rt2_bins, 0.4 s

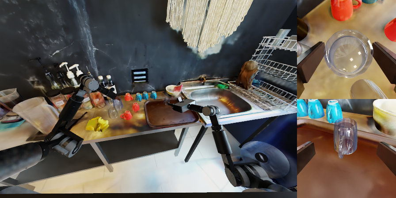R 763 -204 68, 78 46 -42, 51 -86 0, 74. L 777 260 106, 47 -34 -81, -57 -82 0, 58. Base. Head 0 38. Camera 129 0 595, 79 0 -61, -1 -100 0

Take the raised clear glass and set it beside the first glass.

0 138 134 122 128 128 126 0 128 128 128 128 128 128 0 128 128 128 128 128
